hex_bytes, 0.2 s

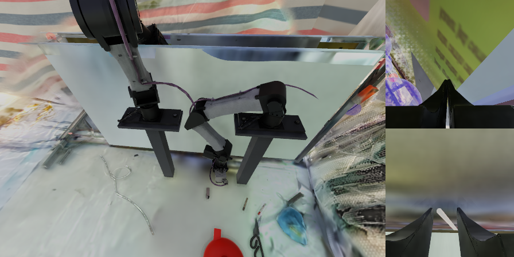R 122 880 491, -2 97 22, -100 -1 -3, 28. L -123 275 690, 33 75 57, -8 -58 81, 0. Camera 892, -3 76 65, 100 4 0

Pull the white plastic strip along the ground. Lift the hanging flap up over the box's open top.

8008008007F78047FCAEE8007FD8047FA7F07F2FFF
